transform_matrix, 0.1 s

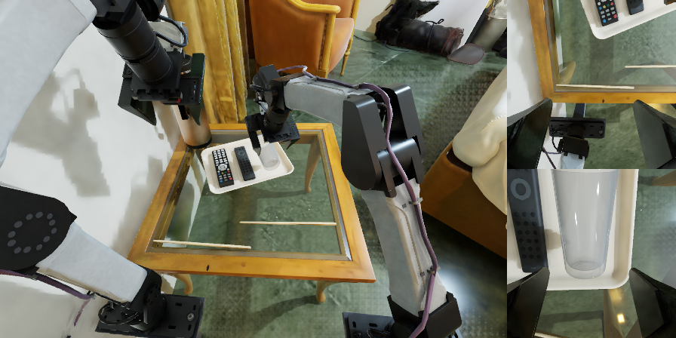R 456 20 87, 43 18 -88, 37 -93 -1, 87. L 274 200 320, 47 2 -88, 2 -100 -1, 87. Camera -88 -2 567, 68 11 -73, 10 -99 -5
right matrix: 0.823 0.366 0.433 0.456 0.320 -0.930 0.178 0.020 0.468 -0.007 -0.884 0.087; gripper: 0.087
left matrix: 0.881 0.024 0.472 0.274 0.019 -1.000 0.016 0.200 0.472 -0.006 -0.882 0.320; gripper: 0.087

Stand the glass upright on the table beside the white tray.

right matrix: 0.814 0.358 0.458 0.465 0.311 -0.934 0.176 0.032 0.490 -0.001 -0.871 0.087
